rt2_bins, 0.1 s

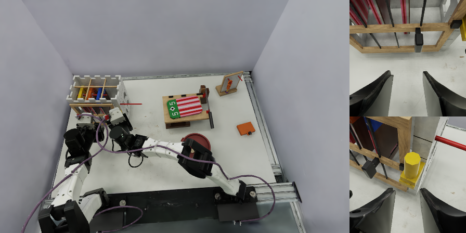R 364 228 164, 91 37 -21, 38 -92 3, 33. L 336 335 151, 93 -7 -37, -8 -100 0, 40. Camera -99 -21 995, 49 -3 -87, -7 -100 -1

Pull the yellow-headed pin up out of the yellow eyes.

0 128 128 128 128 128 128 160 128 128 128 128 128 128 139
